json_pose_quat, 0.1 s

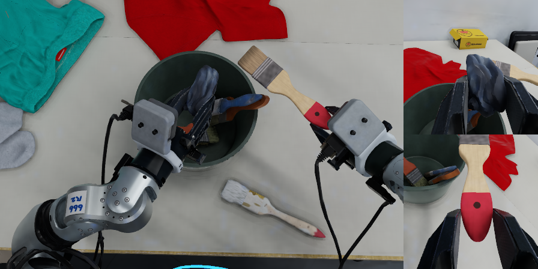R 326 -160 203, 65 52 -55, 73 -63 26, 28. L 330 21 249, 88 -47 -10, -44 -87 22, 30. Camera 92 17 842, 30 0 -95, 5 -100 2
{"right": {"position": [0.326, -0.160, 0.203], "rotation": [0.085, -0.774, -0.419, -0.466], "gripper": 0.028}, "left": {"position": [0.330, 0.021, 0.249], "rotation": [0.232, 0.735, -0.100, 0.630], "gripper": 0.030}}

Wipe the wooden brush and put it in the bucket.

{"right": {"position": [0.325, -0.133, 0.218], "rotation": [0.096, -0.741, -0.500, -0.438], "gripper": 0.000}, "left": {"position": [0.325, 0.006, 0.255], "rotation": [0.231, 0.733, -0.105, 0.632], "gripper": 0.000}}
